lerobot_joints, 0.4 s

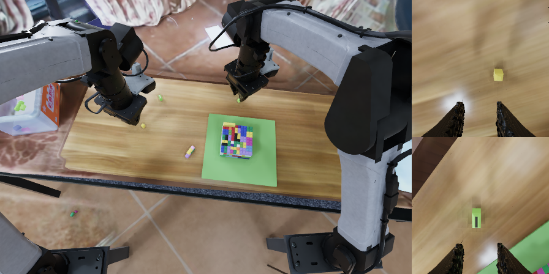R joints 23 132 113 -72 0 79, 411 -135 46, 0 0 -100, -84 -54 0, 29. L joints -23 114 86 -62 0 7, 341 165 50, -1 1 -100, -51 -86 0, 28. Camera 55 -2 550, 41 -5 -91, -6 -100 3
{"right_j1.pos": 22.9, "right_j2.pos": 131.7, "right_j3.pos": 113.4, "right_j4.pos": -71.6, "right_j5.pos": 0.1, "right_j6.pos": 79.4, "right_grip.pos": 31, "left_j1.pos": -23.3, "left_j2.pos": 114.2, "left_j3.pos": 86.3, "left_j4.pos": -62.4, "left_j5.pos": -0.2, "left_j6.pos": 6.9, "left_grip.pos": 30}

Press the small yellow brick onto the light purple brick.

{"right_j1.pos": 22.7, "right_j2.pos": 132.6, "right_j3.pos": 113.6, "right_j4.pos": -71.2, "right_j5.pos": -0.1, "right_j6.pos": 78.8, "right_grip.pos": 31, "left_j1.pos": -24.7, "left_j2.pos": 114.6, "left_j3.pos": 84.3, "left_j4.pos": -60.5, "left_j5.pos": -0.2, "left_j6.pos": 6.5, "left_grip.pos": 31}
